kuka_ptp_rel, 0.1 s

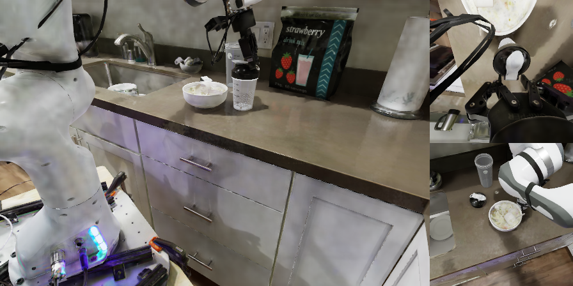R joints -40 12 57 -107 -33 116 89, 621 70 158, 18 -29 -94, 85 53 -1, 56. Camera -23 -498 352, 55 66 -51, 77 -64 0

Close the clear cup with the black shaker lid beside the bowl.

GRIP(55.0)
